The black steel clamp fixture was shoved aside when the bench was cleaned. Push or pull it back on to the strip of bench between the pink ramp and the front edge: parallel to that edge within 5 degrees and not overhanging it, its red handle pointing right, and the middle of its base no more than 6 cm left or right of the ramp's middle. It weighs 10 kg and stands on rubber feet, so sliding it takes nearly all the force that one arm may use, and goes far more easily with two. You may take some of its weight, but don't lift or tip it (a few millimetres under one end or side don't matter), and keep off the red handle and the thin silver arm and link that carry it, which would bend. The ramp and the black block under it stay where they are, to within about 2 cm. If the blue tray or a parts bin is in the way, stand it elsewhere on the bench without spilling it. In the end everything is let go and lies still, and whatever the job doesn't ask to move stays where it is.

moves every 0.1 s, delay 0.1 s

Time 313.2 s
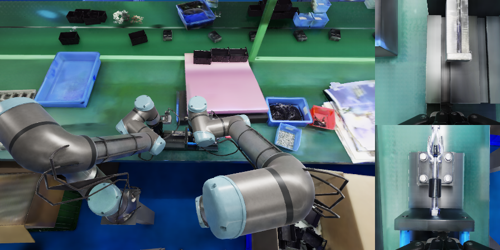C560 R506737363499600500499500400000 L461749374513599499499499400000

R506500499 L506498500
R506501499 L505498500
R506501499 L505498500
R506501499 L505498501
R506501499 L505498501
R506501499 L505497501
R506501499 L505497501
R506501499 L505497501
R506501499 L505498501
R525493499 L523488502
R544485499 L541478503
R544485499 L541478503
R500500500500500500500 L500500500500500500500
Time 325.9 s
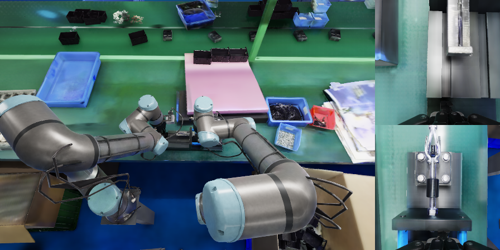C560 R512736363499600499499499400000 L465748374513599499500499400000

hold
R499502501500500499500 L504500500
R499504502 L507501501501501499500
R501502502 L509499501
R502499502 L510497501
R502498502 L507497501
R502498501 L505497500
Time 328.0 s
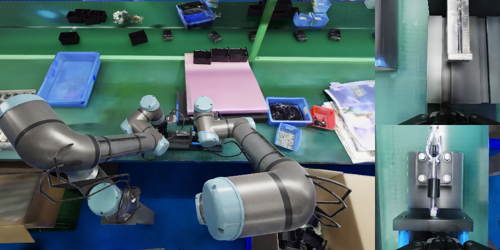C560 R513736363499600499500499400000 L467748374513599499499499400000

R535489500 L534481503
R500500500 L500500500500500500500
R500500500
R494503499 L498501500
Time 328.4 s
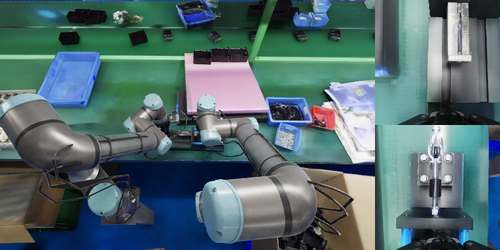C560 R515735364499600499500499400000 L470747374512599499499499400000

R492503499 L492504500
R492502499 L488506499
R495501500 L489505499
R497500500 L492504499
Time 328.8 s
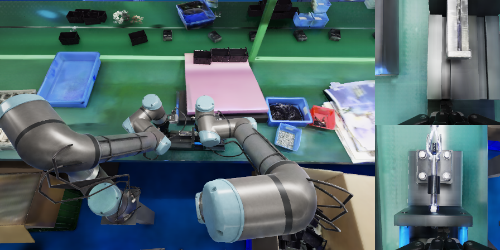C560 R514736363500600499499499400000 L468747374513599499499499400000

L495502500
L497501500
hold
hold
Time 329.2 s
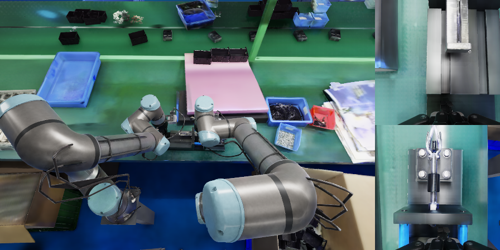C560 R514736363500600499499499400000 L467748374513599499499499400000

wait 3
R504503501 L507501501
R508506501 L513502501501500499500
R509504501 L514501501
R510502500 L514498501
R507501499 L510498501
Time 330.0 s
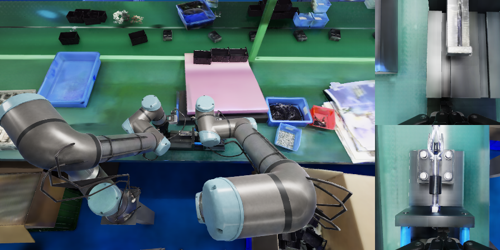C560 R515736364500600500499500400000 L468748374513599499499500400000

R505500499 L507498501
R503500498 L504498501
R503501498 L503499501
R503501498 L503499501
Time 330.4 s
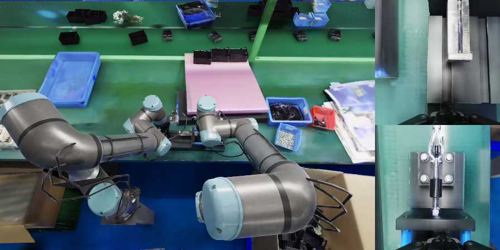C560 R516736364499600500500500400000 L470748374513599500499500400000

R503501498 L503499501
R503501498 L503499501
R503501499 L503498500
R503501499 L503498500
R503501499 L503498500
R503501499 L503498500
R503501499 L503498500
R503501499 L503498500
R522493498 L521488502
R541484498 L539479503
R541485498 L539479503
R500500500500500500500 L500500500500500500500
hold
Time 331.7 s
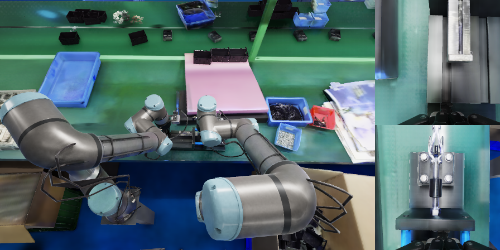C560 R516736364499600499500499400000 L470748374512599499500499400000

R498504500 L497503499
R496504500 L498502500
R492506500 L498502500
R493504500 L498502500
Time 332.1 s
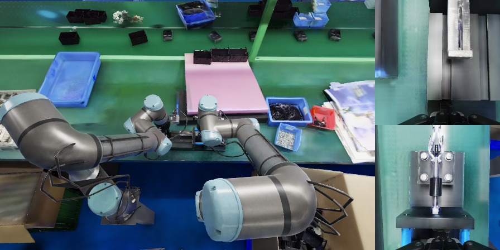C560 R516736364498600499500499400000 L470748374512599499500499400000

R495503500
R497502500
hold
hold
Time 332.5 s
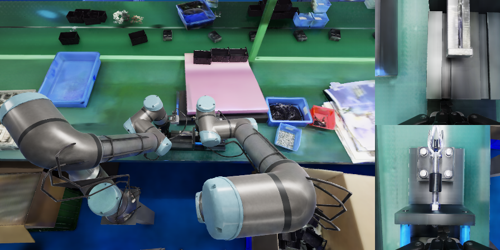C560 R514737364499600499500499400000 L469749374512599499500499400000

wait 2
R504501500500501499500 L503500500
R508502499 L506500501500501498500
R509500499 L507498501
R510499498 L509496500
R507498498 L507496500
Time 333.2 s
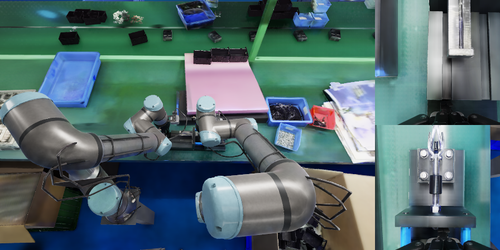C560 R515737364500600500499500400000 L470749374512599499499500400000

R505499498 L506496500
R503499498 L504497500
R502500498 L503498500
R502500498 L503498500
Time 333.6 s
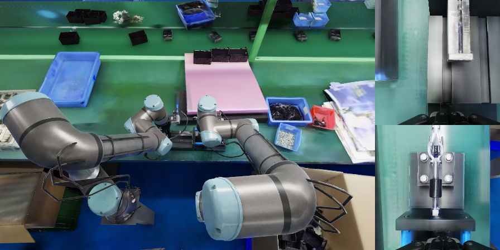C560 R516736364500600500499500400000 L471748374513599499499499400000

R502500499 L503498500
R502501499 L503498500
R502501499 L503498500
R502501499 L503498500
R502501499 L503498500
R502501499 L503498500
R502501499 L503498500
R502501499 L503498500
R521492498 L521488501
R540484498 L539479502
R540484498 L539479502
R535487498 L534482502
R500500500 L500500500500500500500
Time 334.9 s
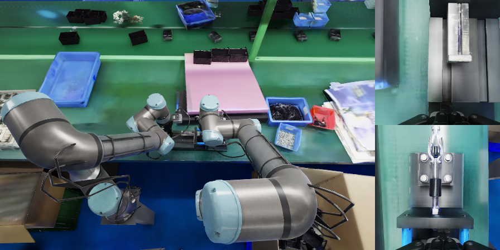C560 R518735364500600500499500400000 L473746374512599499499499400000

R500500500 L500500500
R493503499 L499500500
R488506499 L497500500
R489504499 L493503500
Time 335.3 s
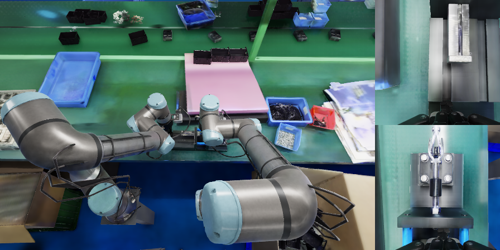C560 R518735364500600500499500400000 L473746374511599499499499400000

R492503500 L493503500
R496502500 L494503500
R498501500 L496502499
L498501499
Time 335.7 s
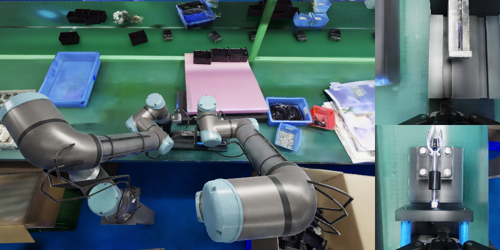C560 R516736363500600499499499400000 L472746374512599499499499400000

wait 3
R505503500 L503504499500500498500
R511506499 L506508497501501497500
R512504499 L507506497
R512502498 L508503497
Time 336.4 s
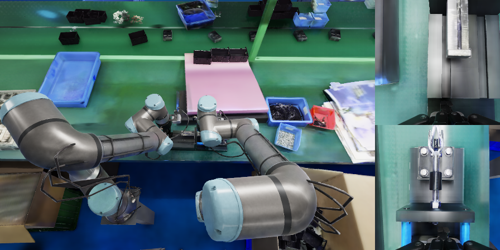C560 R517736364500600500499500400000 L472747374513599499499499400000

R509500498 L506501498
R506499499 L504500499
R504500498 L503500499
R502500498 L502500500
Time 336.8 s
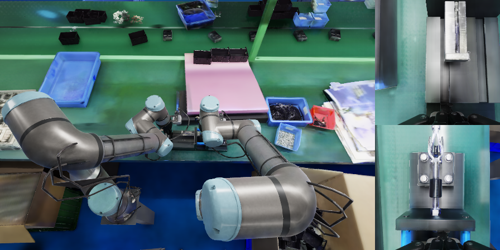C560 R519736364500600500499500400000 L473748374514599500498500400000

R502501498 L502500500
R502501498 L502500500
R502501498 L502500500
R502501498 L502500500
R502501498 L502500500
R502501498 L502500500
R502501499 L502500500
R502501499 L502500500
R502501499 L502500500
R521492498 L520488501
R540484498 L538477501
R540484498 L538477501
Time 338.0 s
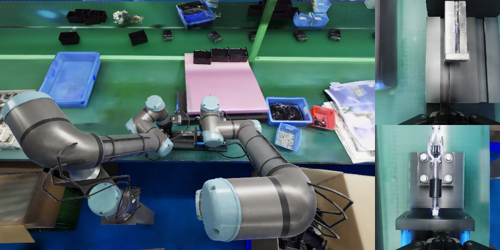C560 R519736364499600500499500400000 L473748374513599500499500400000

R500500500500500500500 L500500500500500500500
R500500500 L500500500500500500500
R496504500 L494505499
R493505500 L497504499
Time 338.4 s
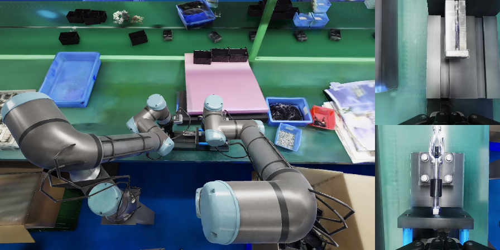C560 R521735364498600500499500400000 L474747374513599499499500400000

R489507500 L497503499
R490505500 L498502499
R493504500 L499502500
R496502500
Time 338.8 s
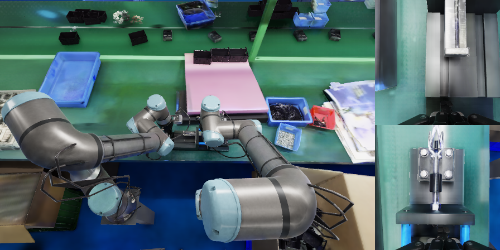C560 R519736364499600500499500400000 L474747373512599499499499400000

R498501500
hold
hold
hold
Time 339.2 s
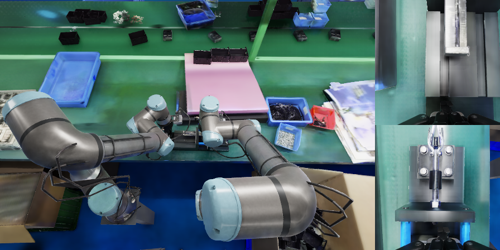C560 R518737364499600500499500400000 L473748373512599499499499400000

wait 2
R505502500500500499500 L504501500500500499500
R511504499 L507503500501500497500
R512502499 L509501500
R512500498 L510499499
R509499498 L507499499
R506499498 L505499499
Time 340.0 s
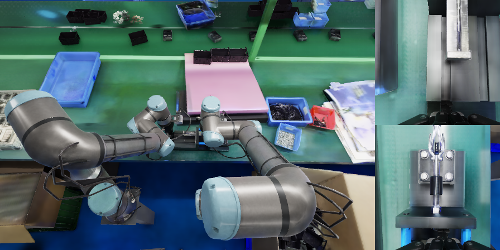C560 R520737364500600500499500400000 L475748374514599500499500400000

R504500498 L503499499
R502500498 L503499499
R502501498 L502499499
R502501498 L502499499
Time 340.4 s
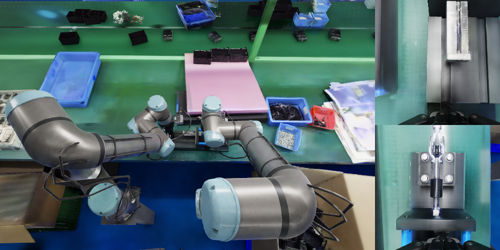C560 R521736364500600500499500400000 L475748374514599500499500400000

R502501498 L502499499
R502501498 L502499499
R502501498 L502499499
R502501498 L502499499
R502501498 L502499499
R502501498 L502499499
R502501498 L502499499
R521492498 L520488500
R539484498 L538476501
R539484498 L538476500
R500500500500500500500 L500500500500500500500
R500500500 L500500500
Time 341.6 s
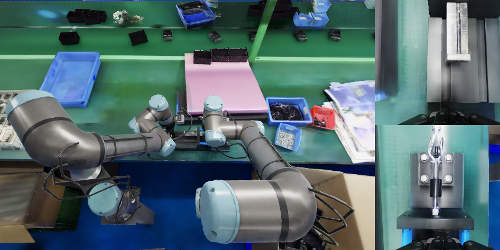C560 R522736364499600500499500400000 L477747374513599500499500400000

R506499500 L499501500
R506499499 L498501500
R504500498 L497501500
R502500498 L493503500
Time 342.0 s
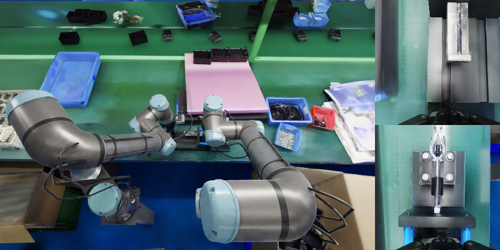C560 R522735364499600500499500400000 L477747374513599500499500400000

R501501498 L493503499
L494503499
L497502499
L498501499
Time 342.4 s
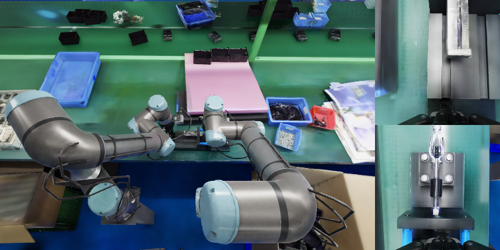C560 R522735364499600500500500400000 L475748374513599500499500400000

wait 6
R499504500500500498500 L504501499
R499507499500501497500 L507502498500501499500
R501506500 L509501498
R502503500 L509499498
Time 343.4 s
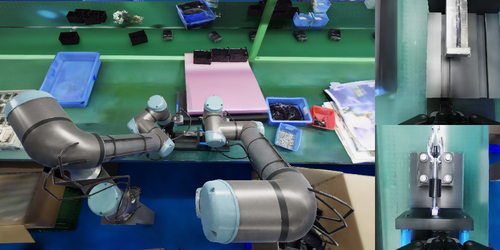C560 R522736363500600500499500400000 L475748373514599500499500400000

R502500500 L507499499
R502499500 L505499500
R502499500 L503499500
R502499500 L503499500
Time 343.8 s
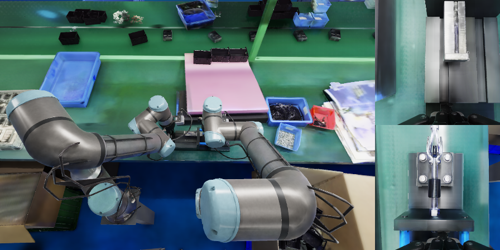C560 R522737363500600500499500400000 L477748373514599500499500400000

R502500501 L503499500
R502500501 L503499500
R502500501 L503499500
R502500501 L503499500
R502500501 L503499500
R502500501 L503499500
R502500501 L503499500
R502500501 L503499500
R502500501 L503499500
R520492501 L520488501
R538484500 L537477501
R538484500 L537477501
R500500500500500500500 L500500500500500500500
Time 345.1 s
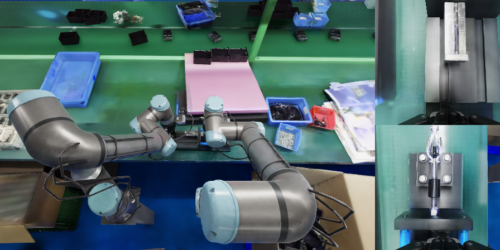C560 R524736363500600499499499400000 L478747373513599499499499400000

R500500500 L500500500
R504499501 L496503500
R504499501 L496503500
R502499501 L497502500
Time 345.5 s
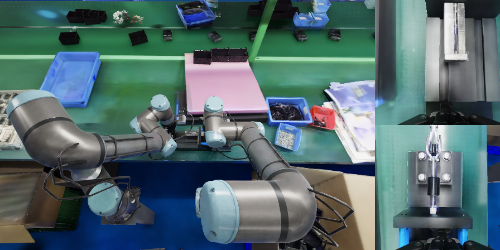C560 R524736363500600499499499400000 L478747373513599499499499400000

L498502500
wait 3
R499502501 L501504499
R498505501 L502507499
R500503501 L504505499
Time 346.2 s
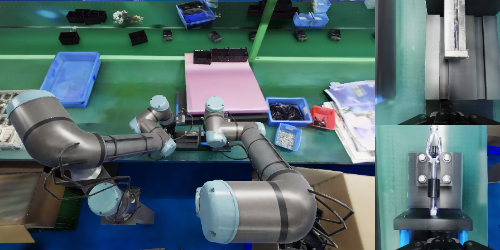C560 R524736363500600499499499400000 L477748373513599499499499400000

R502501501 L506502499
R502500500 L505500499
R502500500 L504498499
L503498500
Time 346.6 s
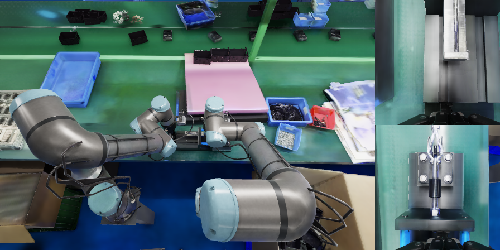C560 R524737363500600500499500400000 L478749373513599499499499400000

L502498500
L502498500
L502498500
L502499500
L502499500
L502499500
L502499500
L502499500
L502499500
L502499500
R521491499 L520489501
R540482499 L538478501
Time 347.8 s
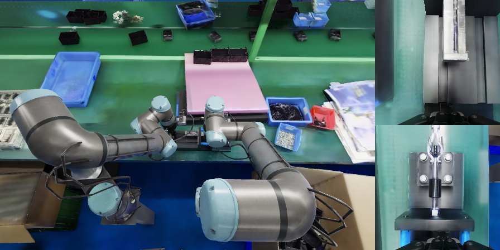C560 R524737363500600500499500400000 L478748373513599499499499400000

R540483499 L538478501
R500500500500500500500 L500500500500500500500
R500500500 L500500500
R497502501 L497503499
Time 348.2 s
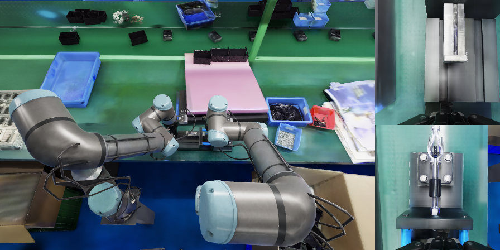C560 R526735363498600499499499400000 L480746373512599499499499400000

R492504501 L492506499
R493504501 L492506499
R495503501 L493506499
R497502501 L495504500
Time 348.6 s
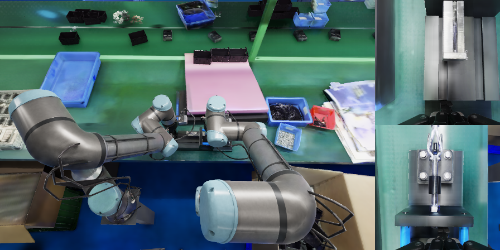C560 R525736363499600499499499400000 L479747373512599499499499400000

R498501501 L497503500
L498502500
L498502500
L498501500
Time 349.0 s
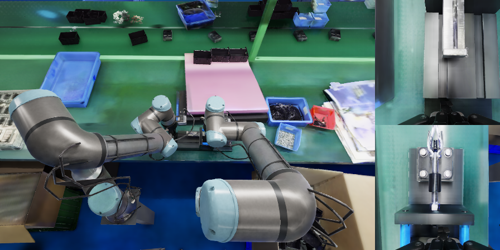C560 R524736363499600499499499400000 L479748373512599499499499400000

hold
hold
hold
hold
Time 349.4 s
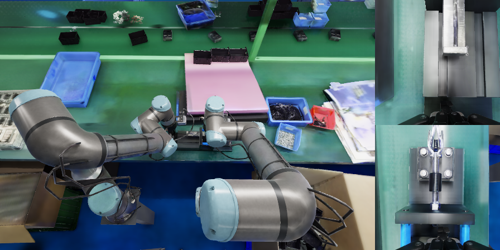C560 R524736363499600500499500400000 L478748373512599499499499400000

hold
R504502499 L504501501501500499500
R508504498 L508503502501500497500
R509503498 L509501502
R509501497 L510499501
R507500498 L508499500
R505499498 L506498500
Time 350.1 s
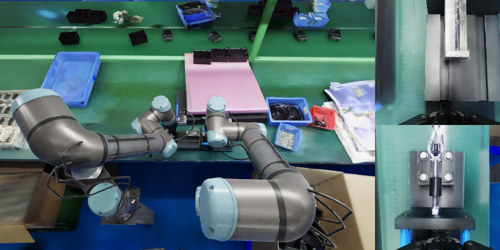C560 R526737363499600500499500400000 L480748373514599500499500400000

R503500498 L504499500
R503500498 L503499500
R503501498 L503499500
R503501498 L503499500
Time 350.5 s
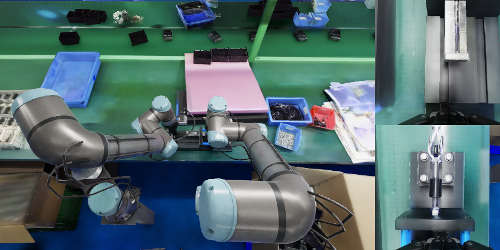C560 R526736363499600500499500400000 L480748373514599500499500400000

R503501498 L503499500
R503501498 L503499500
R503501498 L503499500
R503501498 L503499500
R503501498 L503499500
R503501498 L503499500
R503501498 L503499500
R522492498 L521487501
R541484498 L539475501
R541484498 L539475501
R500500500 L500500500500500500500
L500500500
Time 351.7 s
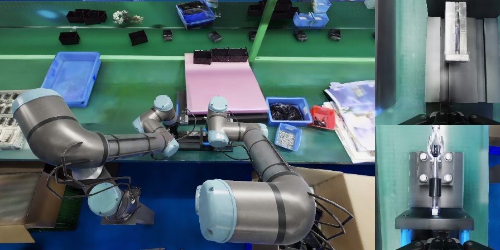C560 R527736363498600500500500400000 L481747373513599499499499400000

R497503501 L494508499
R495503501 L494509499
R491505500 L495506499
R493504500 L497504500
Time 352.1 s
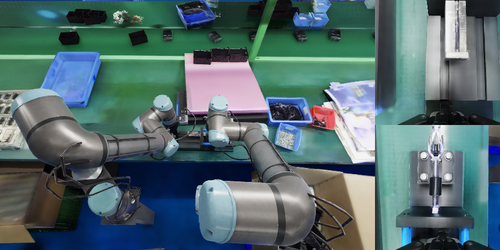C560 R527736363498600499499499400000 L481747373513599499499499400000

R495503500 L498502500
R497502500
R498501500
hold
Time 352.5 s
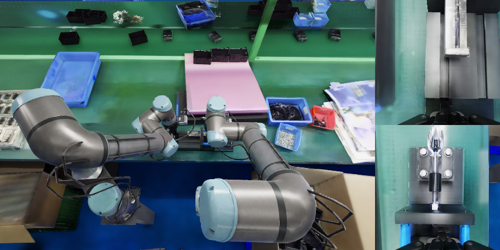C560 R525736363499600499499499400000 L480748373513599499499499400000

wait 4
R504502500 L503501499
R509503499 L506502498500501499500
R510502499 L508501498
R511500498 L509498498
R508499498 L507498498
